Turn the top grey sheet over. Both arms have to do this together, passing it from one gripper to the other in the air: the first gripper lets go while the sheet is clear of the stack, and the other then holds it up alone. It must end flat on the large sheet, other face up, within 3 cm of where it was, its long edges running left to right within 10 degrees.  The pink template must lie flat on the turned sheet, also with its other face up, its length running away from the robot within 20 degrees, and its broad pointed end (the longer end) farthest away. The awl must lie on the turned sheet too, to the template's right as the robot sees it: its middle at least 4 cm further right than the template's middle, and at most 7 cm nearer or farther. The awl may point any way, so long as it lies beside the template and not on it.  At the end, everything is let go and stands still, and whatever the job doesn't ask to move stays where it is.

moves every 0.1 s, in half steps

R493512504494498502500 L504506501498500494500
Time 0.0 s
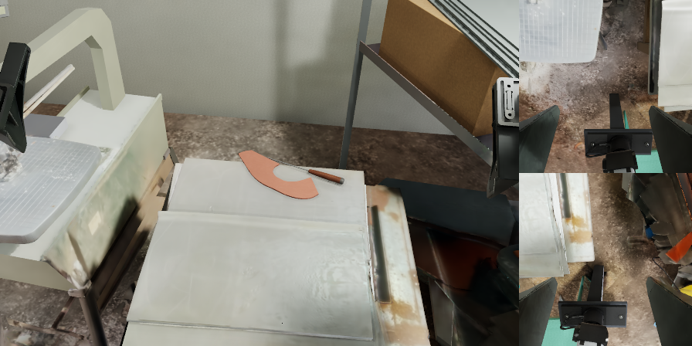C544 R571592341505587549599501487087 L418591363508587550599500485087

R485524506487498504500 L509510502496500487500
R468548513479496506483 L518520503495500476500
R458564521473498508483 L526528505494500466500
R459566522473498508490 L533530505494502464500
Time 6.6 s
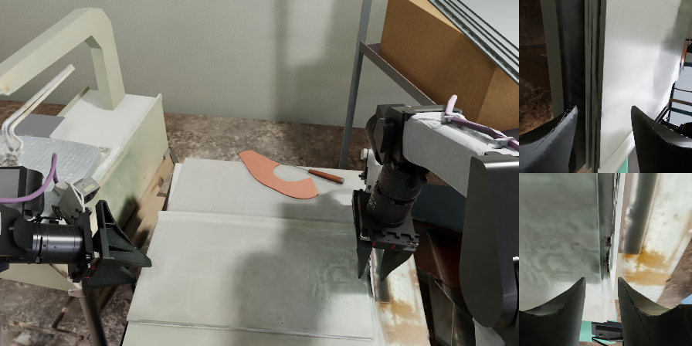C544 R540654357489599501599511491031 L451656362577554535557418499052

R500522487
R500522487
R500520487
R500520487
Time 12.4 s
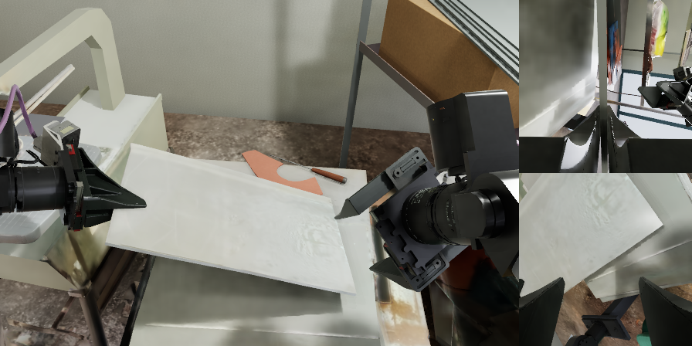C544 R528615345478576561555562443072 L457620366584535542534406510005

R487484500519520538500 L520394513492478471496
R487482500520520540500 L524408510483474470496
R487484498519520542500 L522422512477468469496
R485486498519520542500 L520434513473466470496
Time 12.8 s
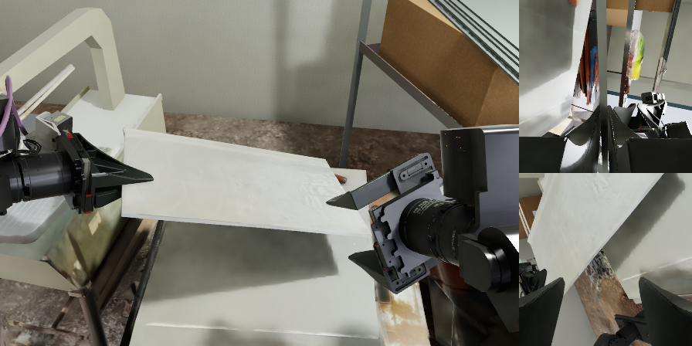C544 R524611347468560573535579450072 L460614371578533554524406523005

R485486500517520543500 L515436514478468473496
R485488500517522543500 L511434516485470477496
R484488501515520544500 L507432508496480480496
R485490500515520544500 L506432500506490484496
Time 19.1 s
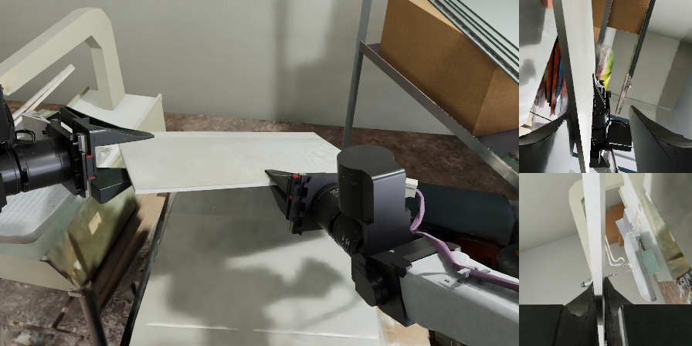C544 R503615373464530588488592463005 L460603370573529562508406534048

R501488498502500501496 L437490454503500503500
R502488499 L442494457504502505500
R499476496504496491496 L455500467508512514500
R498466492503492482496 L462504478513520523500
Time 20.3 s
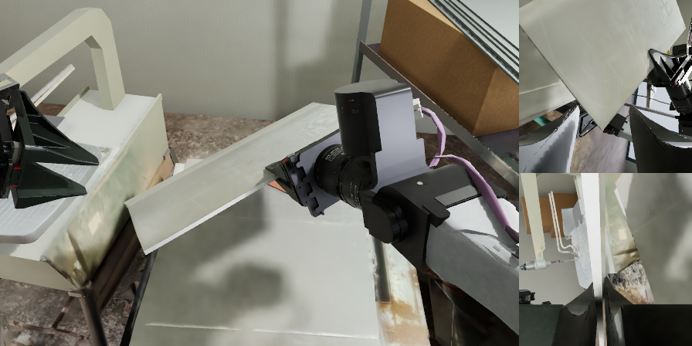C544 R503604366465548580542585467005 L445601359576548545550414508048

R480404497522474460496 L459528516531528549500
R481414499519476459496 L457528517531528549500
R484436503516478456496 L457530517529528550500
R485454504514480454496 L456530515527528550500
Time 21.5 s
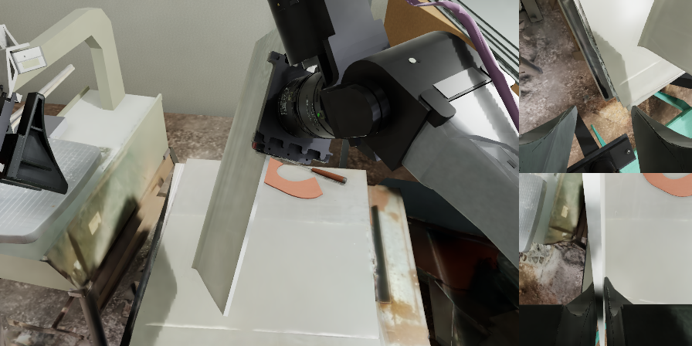C544 R498589359473562574593536504005 L433606359555574538580465452053

R496472507513482452496 L456526507516528549500
R496474507513484452496 L456522507516528549500
R496476507515484450496 L458518506516526547500
R498478507515484450496 L459514503517522545500
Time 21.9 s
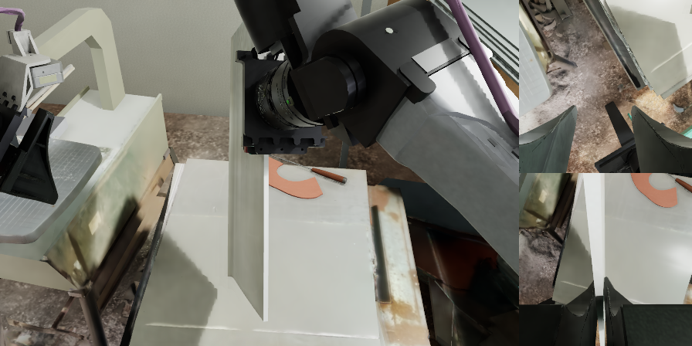C544 R497586356478565573598513518004 L429609360545581537577485438053

R499486511515484450496 L467510501512516534500
R499494511514486448496 L473508500507510525500
R499502511513486446496 L479512500501504516500
R499508511515486446496 L484514501500502513500
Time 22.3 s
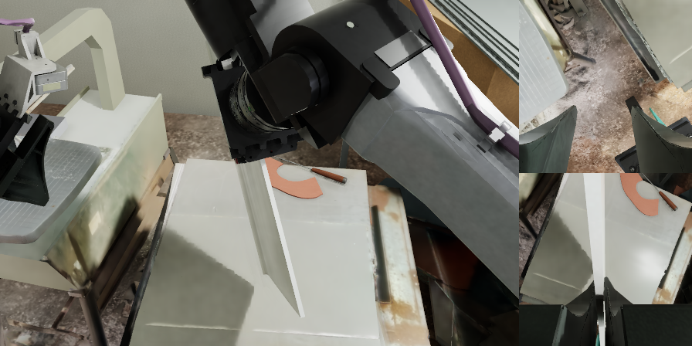C544 R495586355484565574595490530004 L427609360540583539574496433053

R501510510515486446496 L485512500498500509500
R505510509515486444496 L487512500498500509500
R505524511514488442496 L489512499498498507500
R503538512514488440496 L494510500
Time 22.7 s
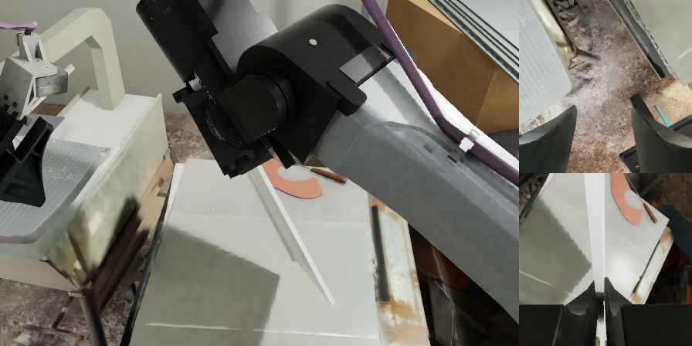C544 R493587354488563577586468539004 L425609360537584539574499433053

R505560509513488436496 L498508499
R506574505512488434496 L499506498
R509578502512488434496 L499504498
R513572500515488435496
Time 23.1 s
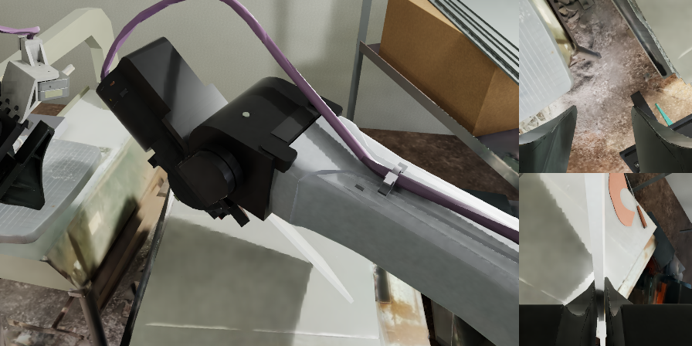C544 R490600353494562578571447547004 L425610360536585539575499433053

R516564499517488437496
R520560498518488434496
R522556498518488434496
R522556498518490434496
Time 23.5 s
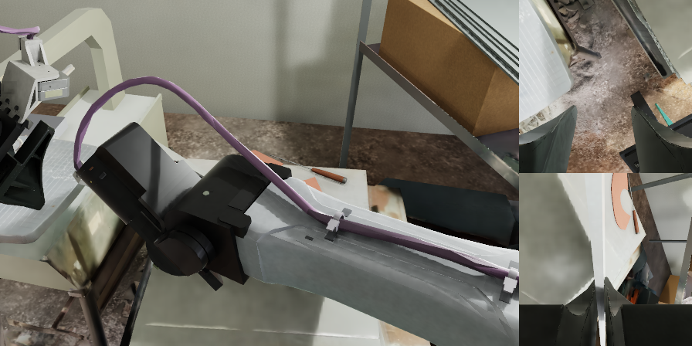C544 R488613352498558581550430551004 L425610360536585539575499433053

R522558498518490434496
R520556498519492436496
R523544500515496444496
R523538502513498446496
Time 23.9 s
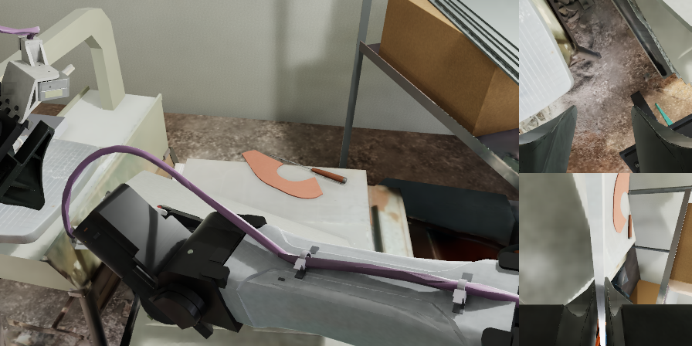C544 R487622351500555584531420552004 L425610360536585539575499433053

R524532503515500450496
R521528502516500454496
R523528502514502454496
R523524502513504459496
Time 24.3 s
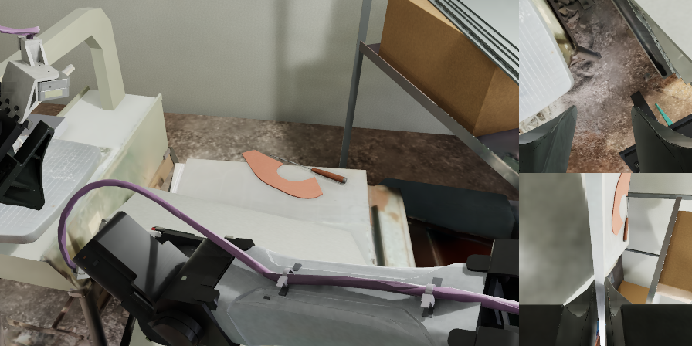C544 R486626351502552585520416551004 L425610360536585539575499433053

R524516503512506463496
R523514502513506465496
R523514502513506465496
R523518500512504463496
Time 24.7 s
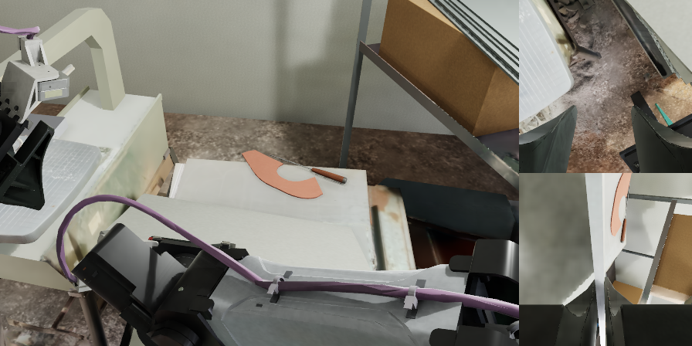C544 R486628351502551586515415550004 L425610360536585539575499433053

R523518500513506465496
R523512502511508468496
R525504501513510471496
R526500503511510474496
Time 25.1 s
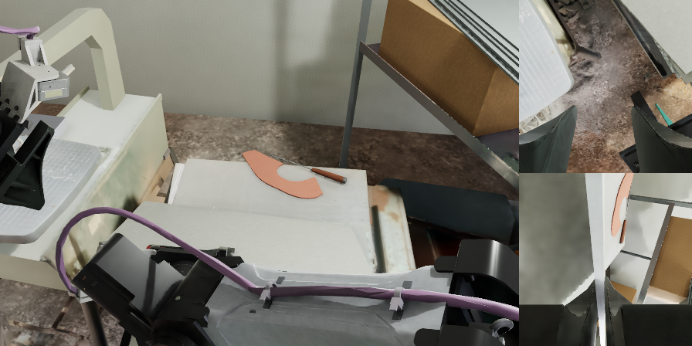C544 R486630350503550586511414550004 L425610360536585539575499433053

R526500503512510476496
R525500501512510476496
R523498502512510478496
R521494502510508483496
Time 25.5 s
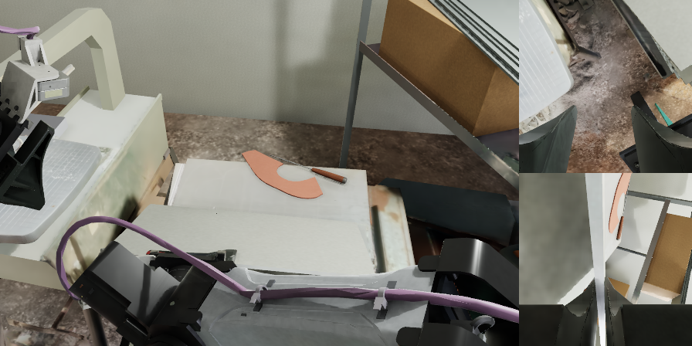C544 R487631350507549587505413548004 L425610360536585539574499433053

R520490503509508487496
R515488502508506493496
R511492501505504496496
R506496500
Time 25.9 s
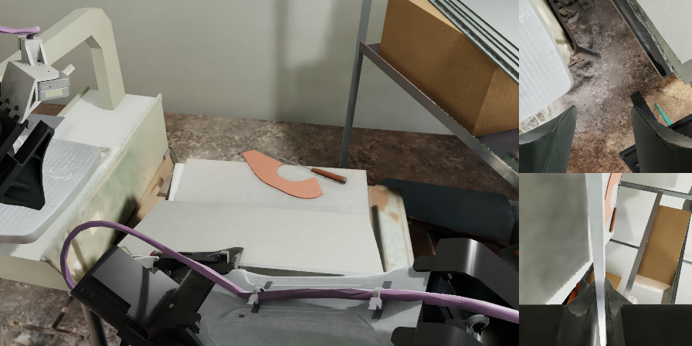C544 R489630351511545589503411545004 L425610360536585539574499433053

hold
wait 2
R500508500
R500514500
R502532499
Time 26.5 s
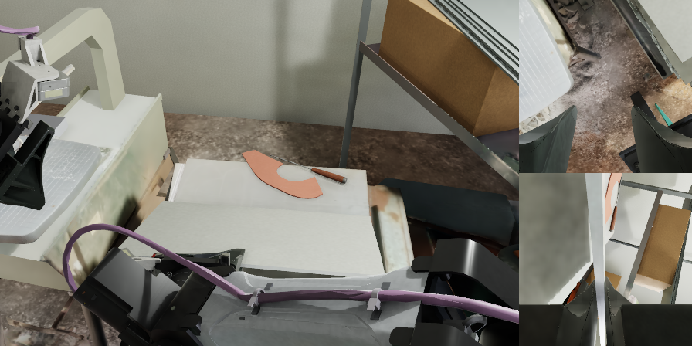C544 R489631350511545589503411545004 L425610360536585539574499433053

R502546499498500501496
R503552497494500500514
R503554497491500498500
R499544496487500504514
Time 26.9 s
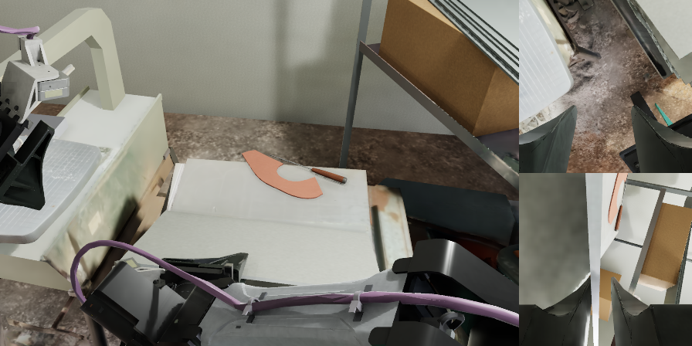C544 R490636350513544589502410544018 L425610360536585539574499433053

R496546495479498506500
R495562491467498508518
R488574489458498512516
R480584487453498518521
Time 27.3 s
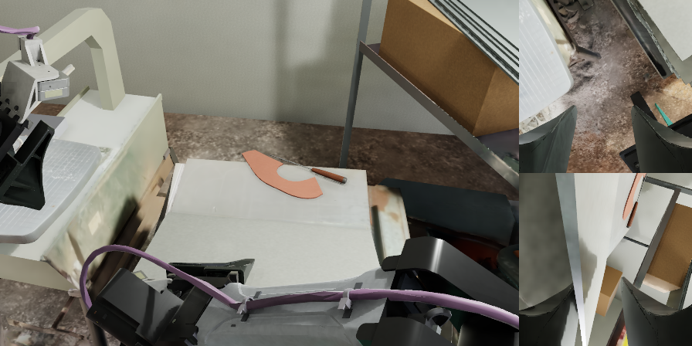C544 R493642348516552584497415553039 L425610360536585539574499433053

R471584486451500525513
R467568472459500524510
R465554460467500524500
R465538450475500522500
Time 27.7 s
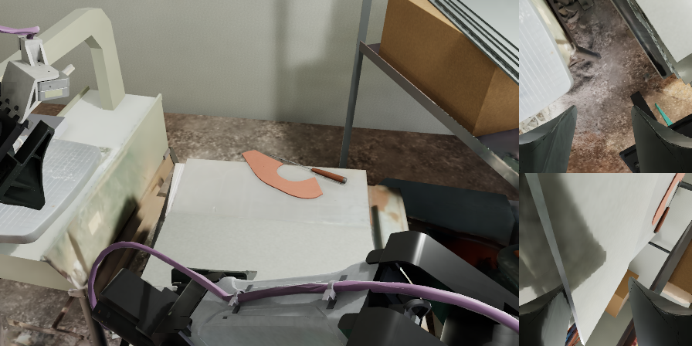C544 R493648345516563576500423564051 L425610360536585539574499433053

R464530442481498520500
R464510440483498520500
R471492442485500519500
R476456459484504523500
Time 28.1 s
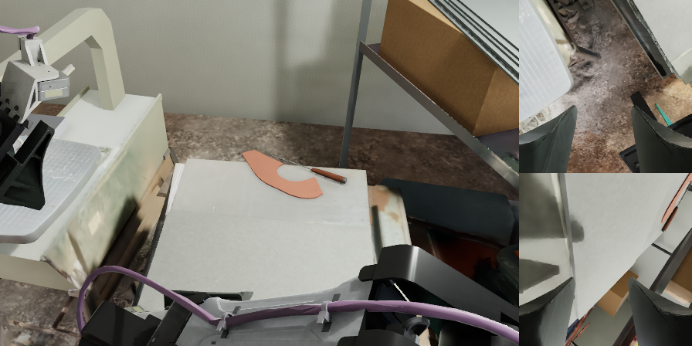C544 R492648337516565574497425567052 L425610360536585539574499433053

R473426472485504534500
R482426501479506548500
R491444519469504557500
R507474538461500553500
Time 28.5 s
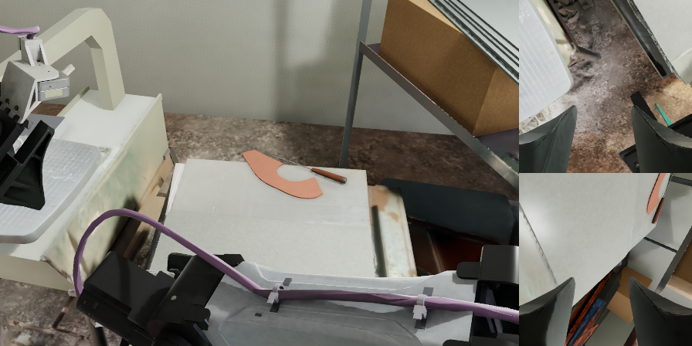C544 R494634341509568573512427567052 L425610360536585539574499433053

R510494547460494549500
R498504542461488547500
R496510543463484544500
R493510546465482544500
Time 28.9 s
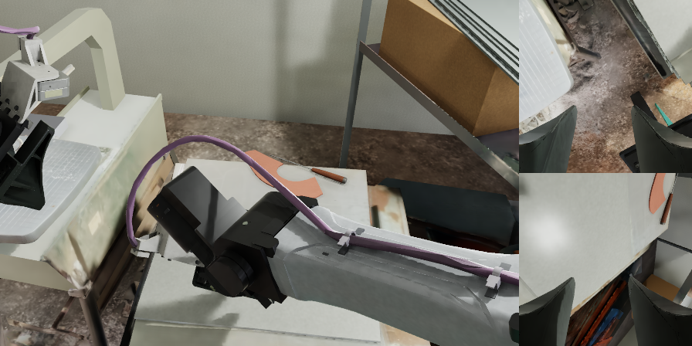C544 R503632352502576565526436573052 L425610360536585539574499433053

R492504552467482545500
R474500533474480541500
R470504534477480542495
R475510543477480542495
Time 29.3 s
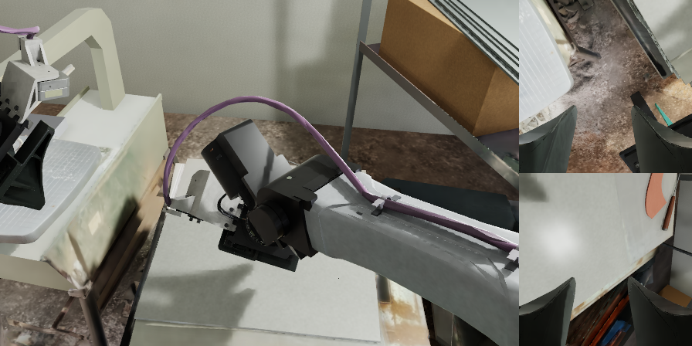C544 R508632361494579560532444577049 L425610360536585539574499433053

R486510558475482545500
R476514540478482538500
R472520539476480538500
R472518548477480542500
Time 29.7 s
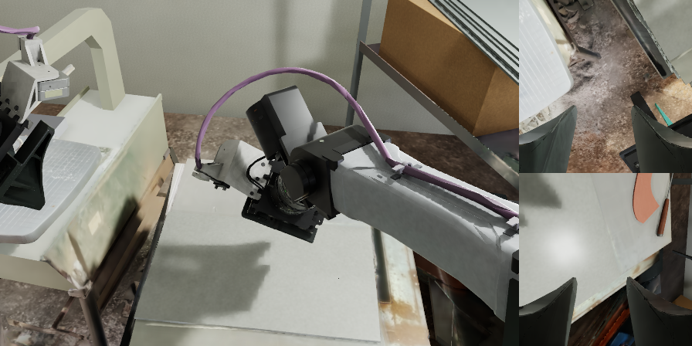C544 R514632371487581557537451579048 L425610360536585539574499433053

R482518561477482544500
R476518540478484540500
R472520539479482542495
R476520547479482544495
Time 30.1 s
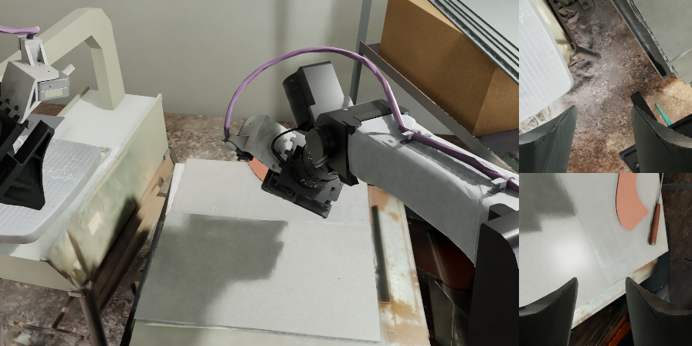C544 R519633381480583553541458581045 L425610360536585539574499433053

R482522559478484546500
R478520540481484541500
R474520539482484545500
R476520547480484547500
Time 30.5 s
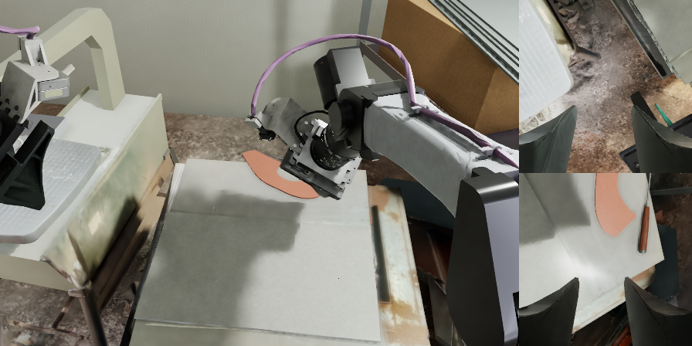C544 R524636390473584548544466583044 L425610360536585539574499433053

R481524562480484552500
R477524542482486545500
R474526539483486549500
R472524541482486553500
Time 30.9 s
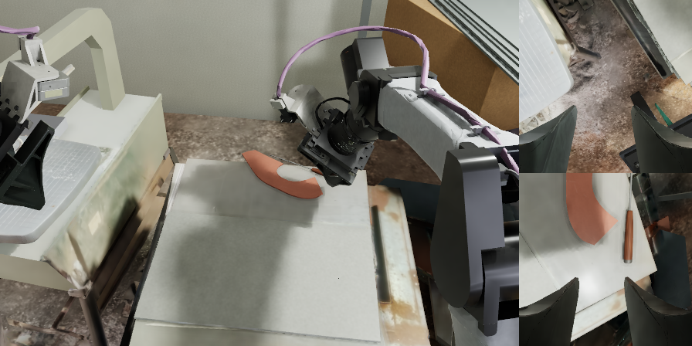C544 R529640400466583543548476585044 L425610360536585539574499433053

R471528550483486555500
R474528533483488549500
R467526522484488546500
R459520518488486545500
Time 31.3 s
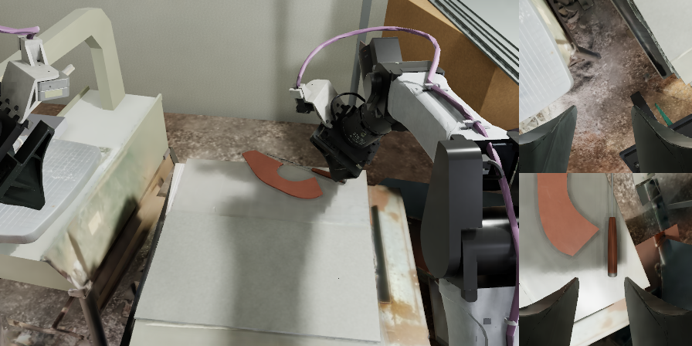C544 R532645407458582538550486586044 L425610360536585539574499433053

R457518517490488545500
R461522509489488543500
R466518506488490539500
R466514504490490538500
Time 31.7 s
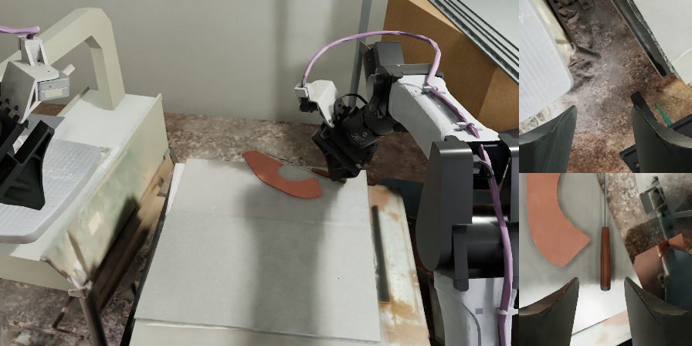C544 R532649410453580536549490586044 L425610360536585539574499433053

R463506500492490536500
R460508497491490534500
R460510499493492533500
R462516499493492533500
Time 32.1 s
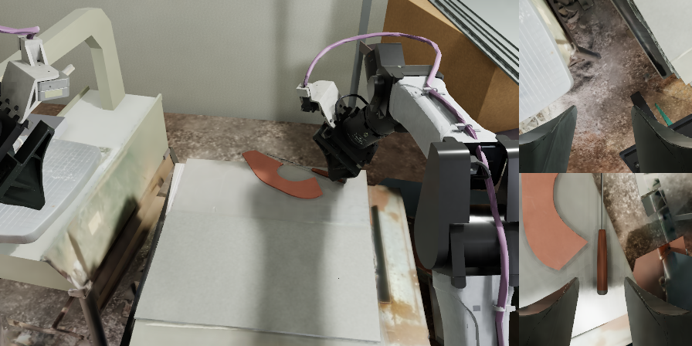C544 R532650412451579536549491587044 L425610360536585539574499433053

R464516498491492532500
R464516492491492532500
R464512492491492532500
R464506492491492532500
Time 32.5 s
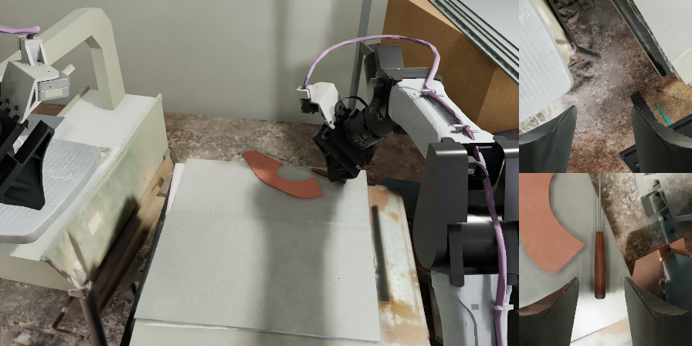C544 R532651412451579536549491587044 L425610360536585539574499433053

R464506492492492531500
R464504492492492531500
R464502490492492529500
R464496492495492526500
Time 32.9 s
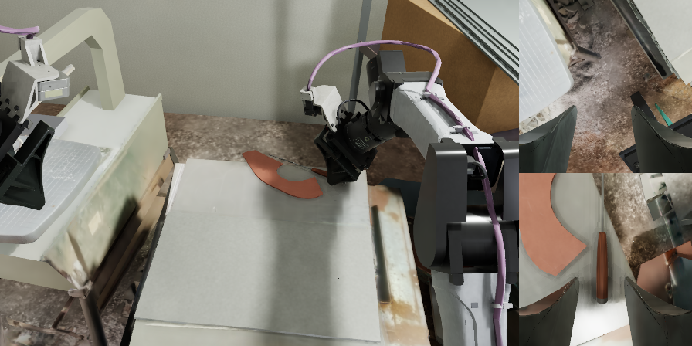C544 R531654412447578533549496587044 L425610360536585539574499433053

R465490494496494522500
R471484494499494519500
R476484497500494515500
R484490496501496510500
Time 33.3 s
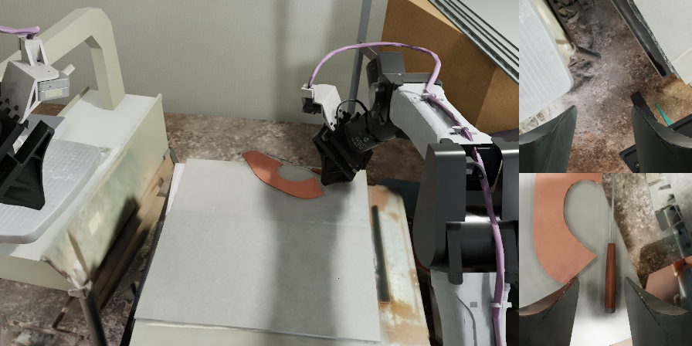C544 R528653411441574532548500588044 L425610360536585539574499433053

R491492498500498506500
R496496499
hold
hold
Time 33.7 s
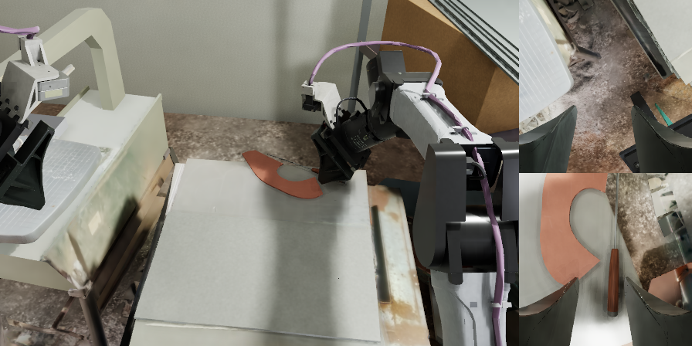C544 R527652411439572531547502588044 L425610360536585539574499433053

hold
hold
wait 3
R502504499
R505504503
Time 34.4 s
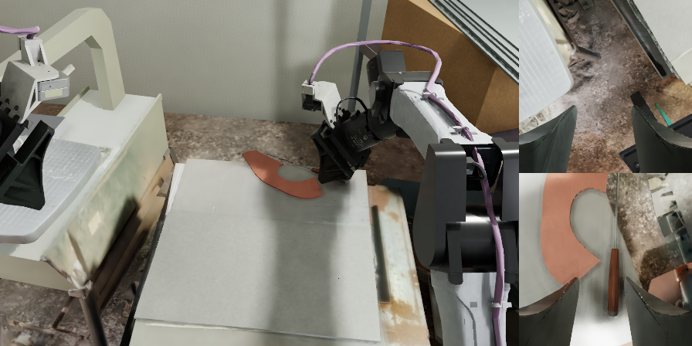C544 R527651411439572531547502588044 L425610360536585539574499433053

R508506506499504498500
R514508511501506498492
R518510513501508498492
R518516513501508498495
